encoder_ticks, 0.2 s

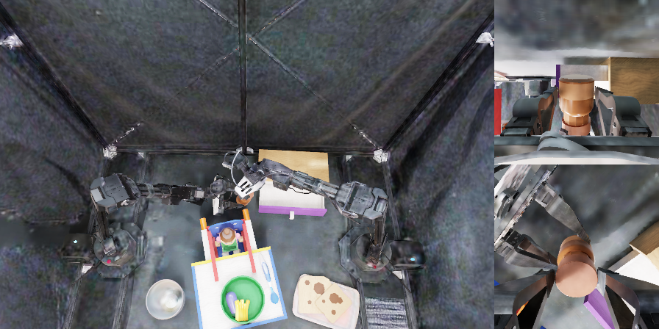R joints -26 19 -7 7 64 15, 196 -15 128, -1 25 -97, 71 -68 -18, 43. L joints 36 18 39 -132 39 155, 194 10 73, 5 -91 -40, 100 5 0, 51. Camera -231 -23 1260, 43 1 -90, 2 -100 0
1751,2265,1970,2132,2779,2223,43,2453,2254,2486,544,2493,3809,51

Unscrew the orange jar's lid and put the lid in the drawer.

1747,2257,1959,2132,2794,2224,0,2459,2255,2487,540,2492,3810,11
